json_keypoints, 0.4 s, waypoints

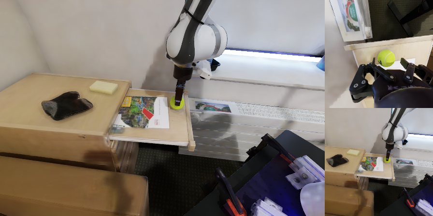R 537 -18 15, 0 0 -100, -72 70 0, 90. Camera 137 358 407, 63 -45 -64, -54 -84 6
{"arm": {"points": [537.0, -18.2, 134.8, 575.7, -56.2, 14.6, 497.3, 20.4, 15.0]}}

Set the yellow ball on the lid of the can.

{"arm": {"points": [542.3, -18.5, 108.0, 566.8, -42.7, -12.1, 517.2, 6.2, -11.9]}}
